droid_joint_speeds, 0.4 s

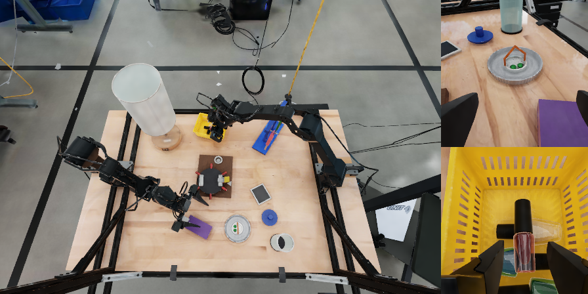R joints -28 135 101 -24 -7 -10, 255 50 41, 15 52 -84, 96 -27 0, 33. L joints -22 100 25 52 -2 -1, -157 84 85, -33 -86 -39, -93 36 1, 78. Camera -253 6 932, 41 1 -91, 1 -100 -1

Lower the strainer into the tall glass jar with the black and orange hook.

[0.00, -0.05, 0.02, -0.06, 0.00, 0.00, 0.57, 0.00, 0.00, 0.00, 0.00, 0.00, 0.00, 0.01]
